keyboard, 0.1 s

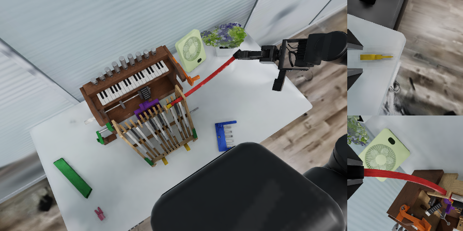R 262 627 448, -83 46 32, -56 -75 -36, 20. L -346 782 -223, 0 100 0, -79 0 62, 28. Camera 848, 0 95 31, 100 0 0

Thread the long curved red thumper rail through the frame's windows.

R> a6 f5 s3 k1 j1 x6
